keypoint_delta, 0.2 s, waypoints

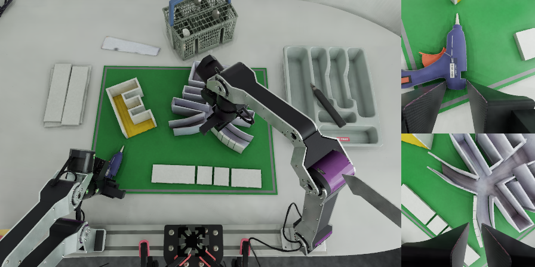R 75 742 308, 0 100 0, 76 0 66, 20. L -269 839 165, 10 95 29, 94 0 -33, 29. Camera 861, 1 94 35, 100 -1 0

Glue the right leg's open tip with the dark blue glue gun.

R500500500497500497503499503 L500493501472500509528500490
